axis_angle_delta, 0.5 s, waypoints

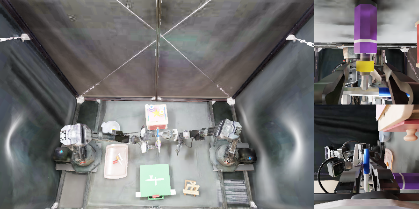R 115 -21 142, -3 100 1, 1 1 -100, 13. L 78 -9 106, 3 -90 -43, 100 3 -1, 54. Camera -204 20 1248, 43 -2 -90, 0 -100 2

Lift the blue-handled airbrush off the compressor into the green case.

right rotation: 0.79 -0.61 0.08 0.2; gripper: 0.0
left position: 0.0 -0.4 -0.6; rotation: 0.62 -0.67 -0.40 0.6; gripper: 5.4
